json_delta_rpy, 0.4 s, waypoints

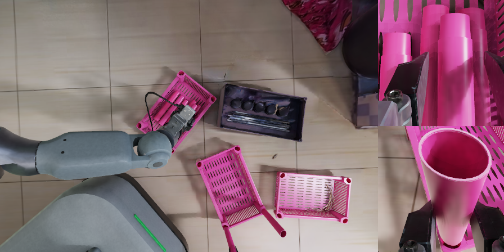R 197 -252 173, 44 72 -54, 85 -52 0, 22. L 414 227 45, 56 10 -82, 18 -98 0, 36. Camera 366 187 750, 0 -1 -100, 76 -65 0

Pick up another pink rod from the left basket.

{"right": {"position": {"x": -0.3, "y": -0.1, "z": -0.6}, "rotation": {"roll": 0.0, "pitch": 0.0, "yaw": 0.1}, "grip": 0.00}, "left": {"position": {"x": -0.1, "y": 0.8, "z": -8.2}, "rotation": {"roll": 0.0, "pitch": 0.1, "yaw": 0.1}, "grip": 0.36}}
